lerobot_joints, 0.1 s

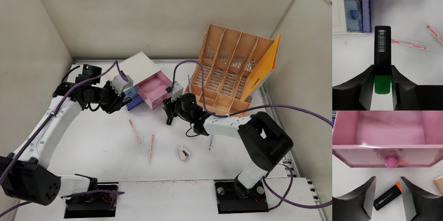R joints 37 99 48 29 0 0, 373 -16 109, 73 57 -37, 61 -79 0, 40. L joints -13 79 75 -52 19 36, 313 197 207, 43 -44 -78, -79 -60 -10, 27. Camera -109 11 856, 52 -2 -86, -2 -100 1
{"right_j1.pos": 37.5, "right_j2.pos": 98.5, "right_j3.pos": 47.5, "right_j4.pos": 29.0, "right_j5.pos": 0.3, "right_j6.pos": 0.1, "right_grip.pos": 43, "left_j1.pos": -13.4, "left_j2.pos": 79.1, "left_j3.pos": 74.7, "left_j4.pos": -51.8, "left_j5.pos": 18.9, "left_j6.pos": 35.9, "left_grip.pos": 29}

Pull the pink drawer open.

{"right_j1.pos": 37.3, "right_j2.pos": 91.7, "right_j3.pos": 40.0, "right_j4.pos": 31.1, "right_j5.pos": 0.7, "right_j6.pos": 0.0, "right_grip.pos": 43, "left_j1.pos": -19.1, "left_j2.pos": 90.3, "left_j3.pos": 89.7, "left_j4.pos": -55.8, "left_j5.pos": 14.1, "left_j6.pos": 29.1, "left_grip.pos": 0}
